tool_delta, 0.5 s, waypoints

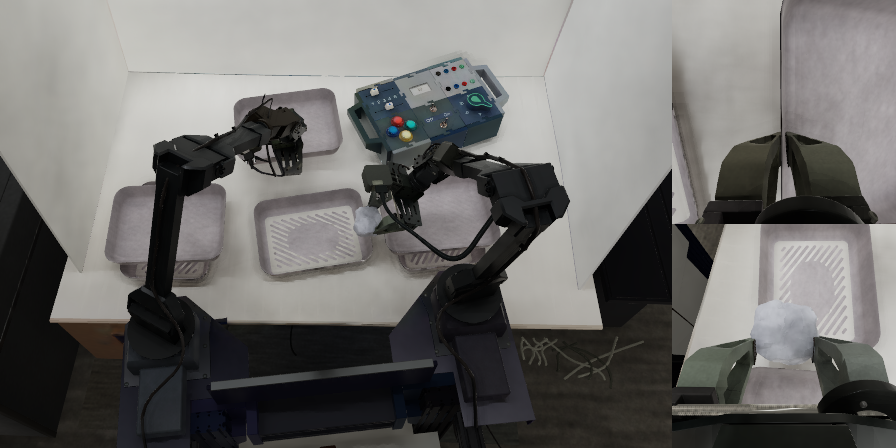R 81 1093 648, -55 83 -11, -18 1 98, 50. L -115 1148 854, -6 95 30, -14 -31 94, 2. Camera 1233, 0 86 50, 100 0 0

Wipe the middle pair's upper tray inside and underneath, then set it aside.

R512533542501500501480 L502488533500504500498
